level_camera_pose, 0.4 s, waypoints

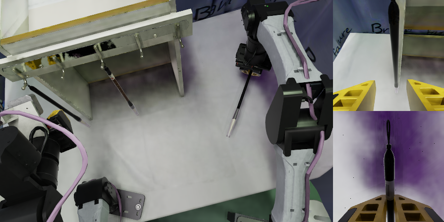R 196 679 371, 10 99 -1, 91 -10 -39, 7. L -312 459 160, -35 48 80, 93 4 38, 32. Camera 719, -10 93 34, 99 11 0
R549670343510599499591490461007 L422615290465548580593504538032

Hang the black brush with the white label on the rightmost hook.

R548664342510599501591491461000
